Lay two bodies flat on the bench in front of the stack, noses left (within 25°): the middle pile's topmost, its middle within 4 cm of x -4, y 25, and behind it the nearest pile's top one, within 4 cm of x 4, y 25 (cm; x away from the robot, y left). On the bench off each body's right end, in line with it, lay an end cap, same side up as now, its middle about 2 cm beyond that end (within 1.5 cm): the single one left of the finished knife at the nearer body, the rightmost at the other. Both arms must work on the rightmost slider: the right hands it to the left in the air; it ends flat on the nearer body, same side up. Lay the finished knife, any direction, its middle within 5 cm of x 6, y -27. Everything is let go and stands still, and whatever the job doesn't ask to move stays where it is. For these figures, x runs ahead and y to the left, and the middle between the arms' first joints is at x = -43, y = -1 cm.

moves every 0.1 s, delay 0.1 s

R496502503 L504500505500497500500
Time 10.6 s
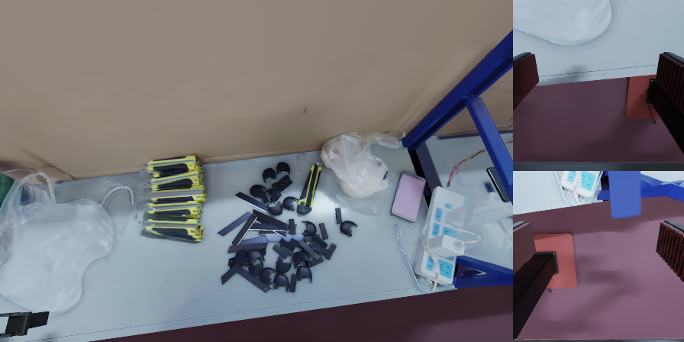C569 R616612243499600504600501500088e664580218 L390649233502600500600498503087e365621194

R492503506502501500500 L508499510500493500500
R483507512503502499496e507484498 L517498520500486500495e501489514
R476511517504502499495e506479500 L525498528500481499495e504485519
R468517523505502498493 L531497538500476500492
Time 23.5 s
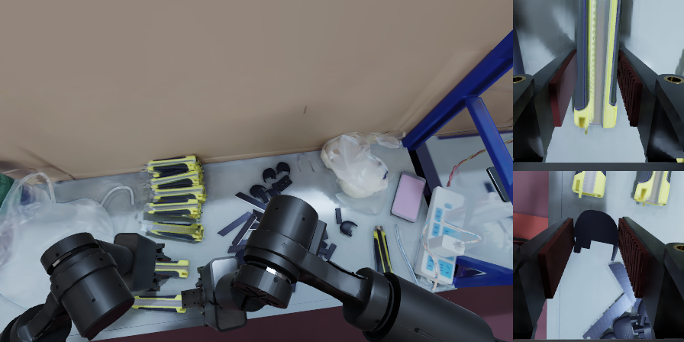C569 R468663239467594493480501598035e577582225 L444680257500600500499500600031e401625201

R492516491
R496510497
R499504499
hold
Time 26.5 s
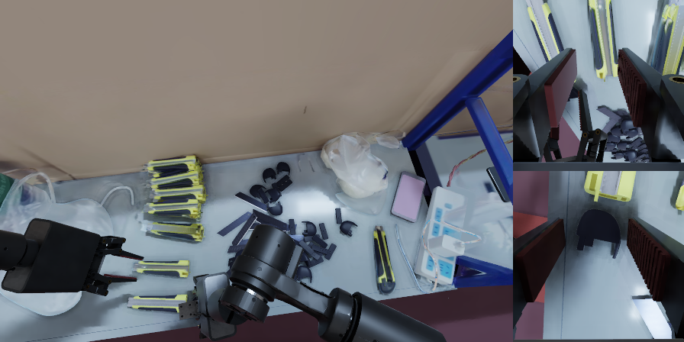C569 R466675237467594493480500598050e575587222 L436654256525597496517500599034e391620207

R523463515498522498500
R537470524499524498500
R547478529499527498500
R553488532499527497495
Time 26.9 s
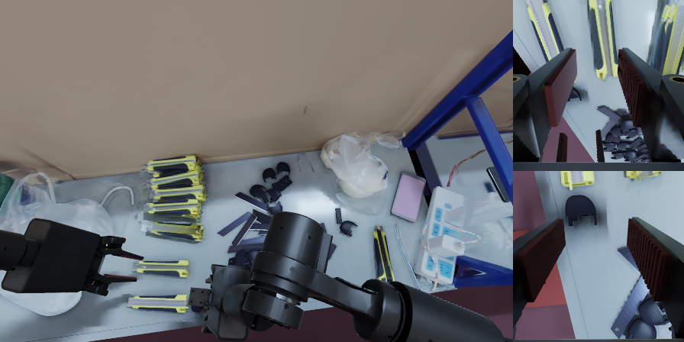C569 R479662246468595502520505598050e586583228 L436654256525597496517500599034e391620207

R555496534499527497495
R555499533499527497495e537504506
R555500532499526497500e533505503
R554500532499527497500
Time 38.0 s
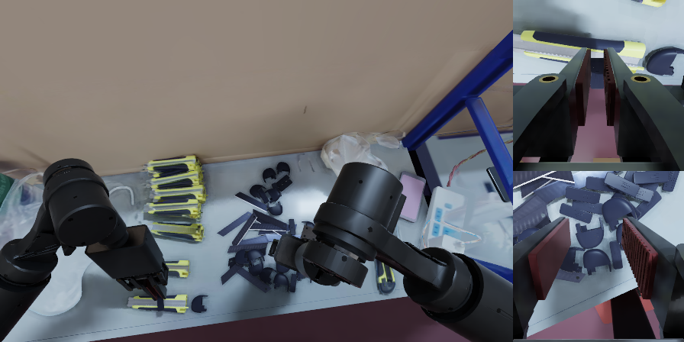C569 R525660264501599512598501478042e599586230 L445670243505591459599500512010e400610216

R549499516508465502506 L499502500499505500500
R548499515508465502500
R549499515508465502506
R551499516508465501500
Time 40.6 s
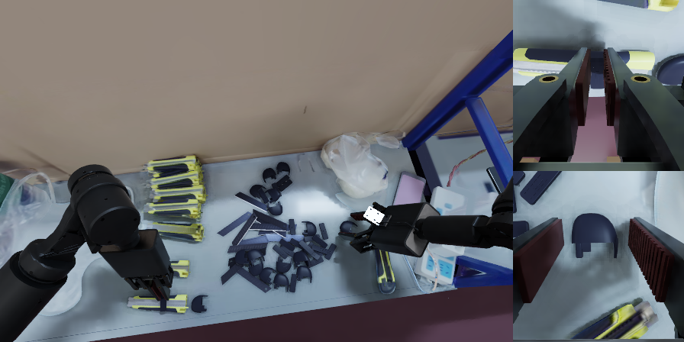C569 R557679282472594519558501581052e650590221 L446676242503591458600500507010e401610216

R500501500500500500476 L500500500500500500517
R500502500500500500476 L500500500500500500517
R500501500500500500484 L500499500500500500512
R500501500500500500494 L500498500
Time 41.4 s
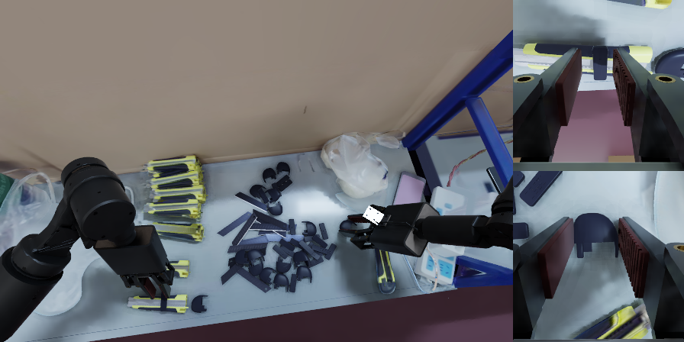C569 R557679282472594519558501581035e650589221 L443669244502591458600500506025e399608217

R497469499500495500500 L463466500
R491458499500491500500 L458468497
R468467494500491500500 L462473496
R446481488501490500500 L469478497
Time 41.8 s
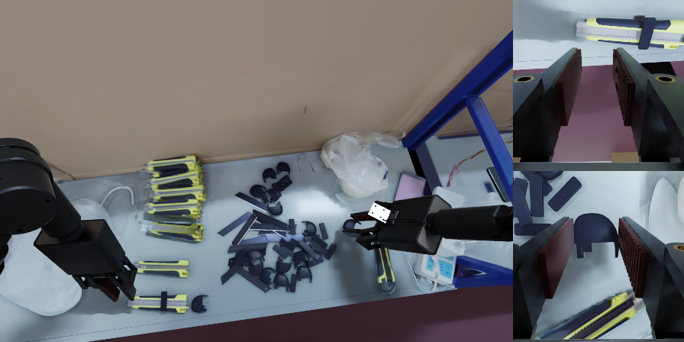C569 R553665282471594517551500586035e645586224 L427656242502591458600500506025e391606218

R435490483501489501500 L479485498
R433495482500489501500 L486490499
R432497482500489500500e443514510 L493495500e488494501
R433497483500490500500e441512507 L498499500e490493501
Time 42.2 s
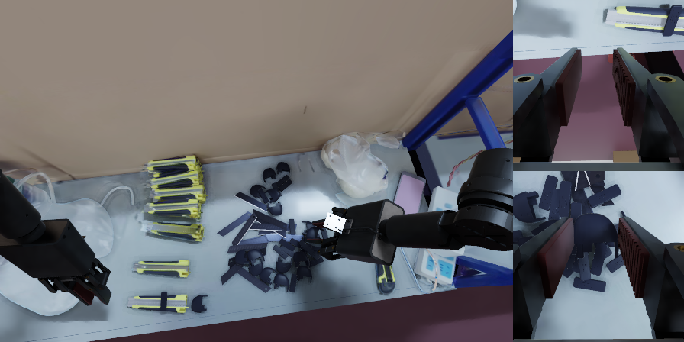C569 R526663273468594512535500594035e626589229 L421651242503591458600500506025e385604218

R433497482499490501500
R433498482499489501500
R433498481500490500500
R433497481500490500500
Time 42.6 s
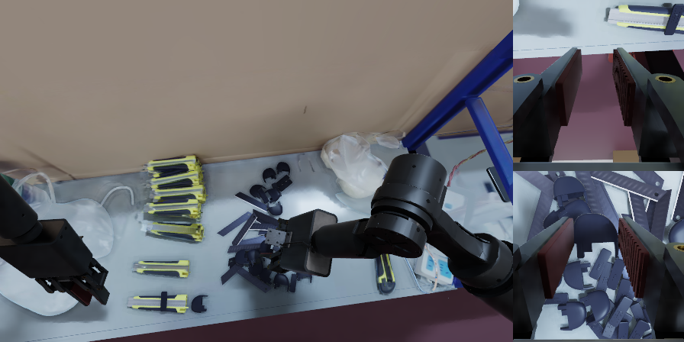C569 R499662266467594506521501598035e602590229 L421651242503591458600500506025e383603218

R434497481500489500500 Le493495501
R434497481500490500500 Le492494501
R443503483499492500500
R451507485499493500500
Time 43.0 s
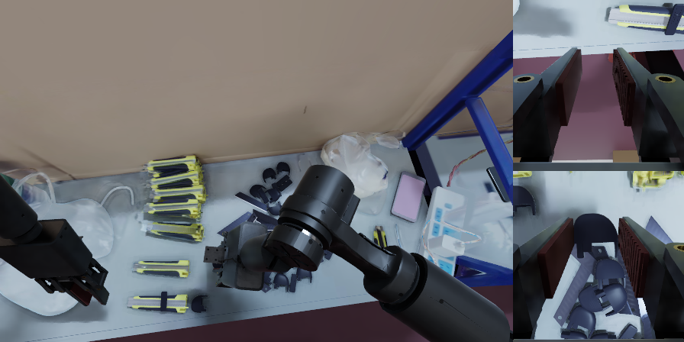C569 R473662258466594501505500600035e579586225 L421651242503591458600500507025e382602218

R471512490500496500500
R487516495
R495509498
R499503499
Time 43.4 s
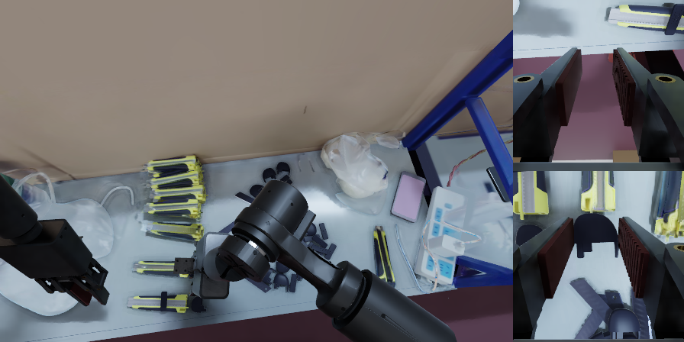C569 R466667257467594501502500600035e568583220 L421651241503591458600500506025e382602218

hold
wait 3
R498509500
R497518501
R499524500
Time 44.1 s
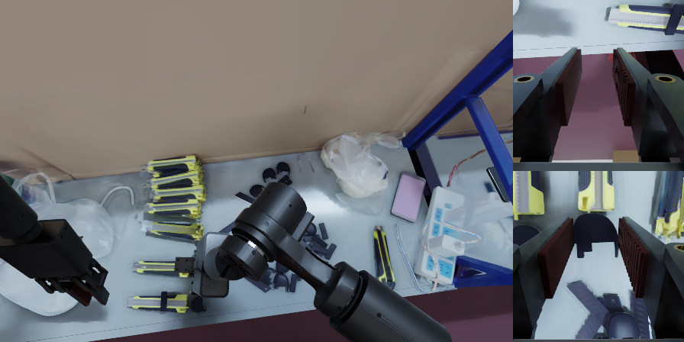C569 R465670257466594501502500600035e567585219 L421651241503591458600500507025e381602218

R500526499
R500520499
R500513499
R500507500
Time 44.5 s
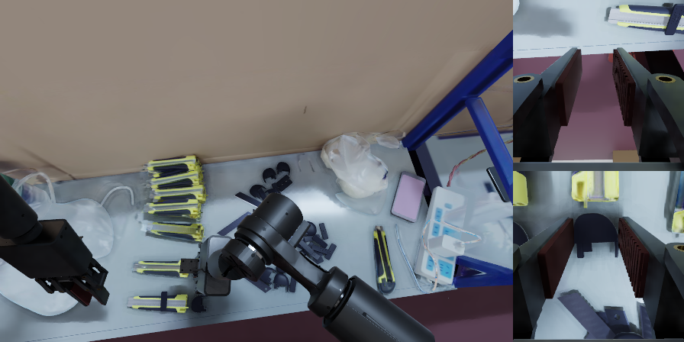C569 R465679257466594501502500600035e566587217 L421651241503591458600500507025e381602218

R500502500
hold
hold
R500500500500500500517
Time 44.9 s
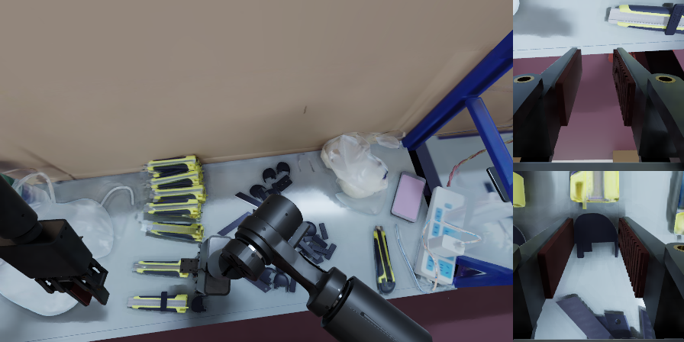C569 R464679257466594501502500600035e565587217 L421651241503591458600500507025e381602218

R500500500500500500517
R500499500499500500513
R500498500
R505488498
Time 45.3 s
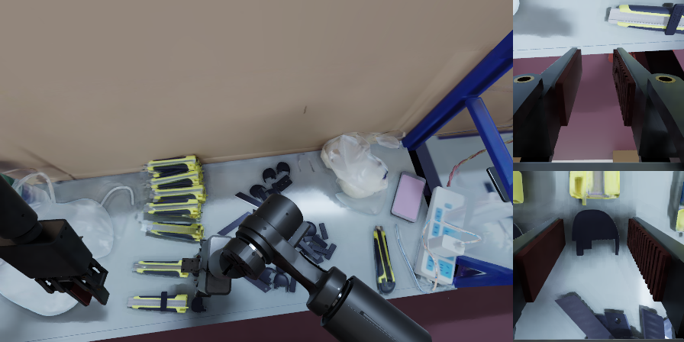C569 R465680257467594500502501600050e567587218 L421651241503591458600500507025e381602218

R509477497
R517471487
R524467477
R528467468
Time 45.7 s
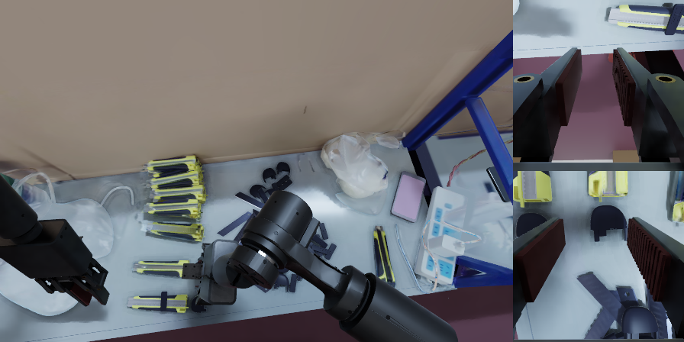C569 R469669252466594500503501600050e574588221 L421651241503591458600500507025e381602218

R532469465
R527473468
R522478475
R515485483
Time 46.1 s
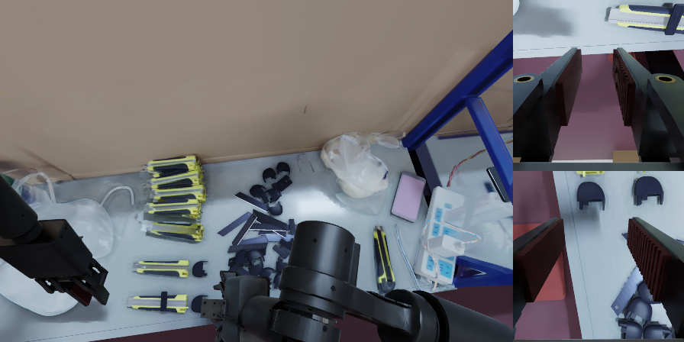C569 R482656237466594500503501600050e589590227 L421651241503591458600500507025e381602218

R510490490
R505495496
hold
hold
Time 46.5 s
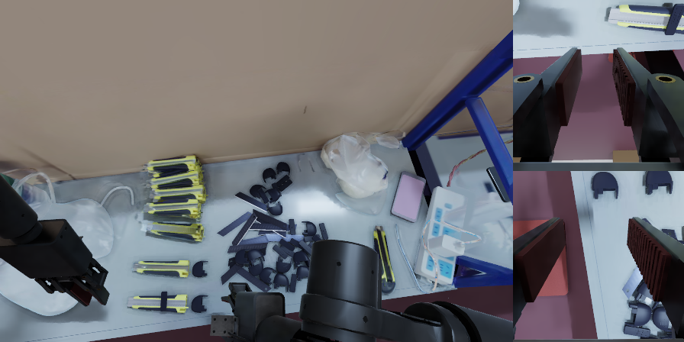C569 R485654234466594500502501600050e592590228 L421651241503591458600500507025e381602218

hold
hold
hold
hold
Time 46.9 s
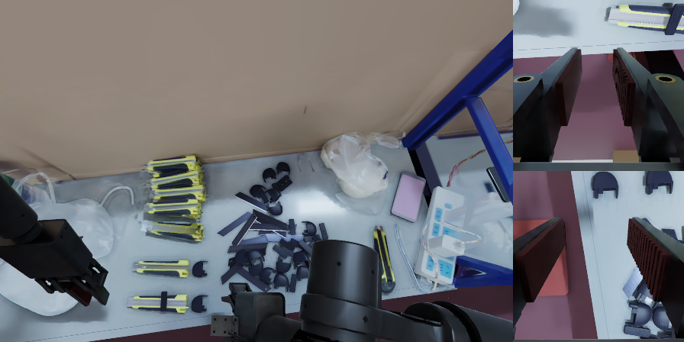C569 R485654234466594500502501600050e592590228 L421651241503591458600500507025e381602218

hold
hold
hold
hold
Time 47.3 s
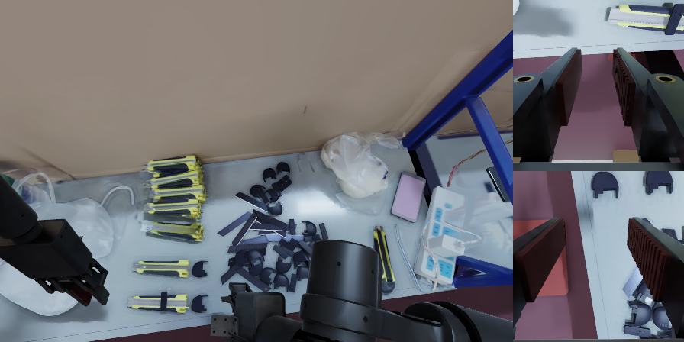C569 R485654234466594500502501600050e592590228 L421651241503591458600500507025e381602218

hold
hold
hold
hold
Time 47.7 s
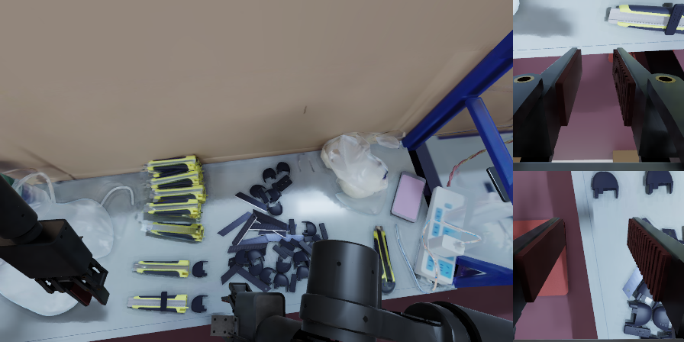C569 R485654234466594500502501600050e592590228 L421651241503591458600500507025e381602218

done
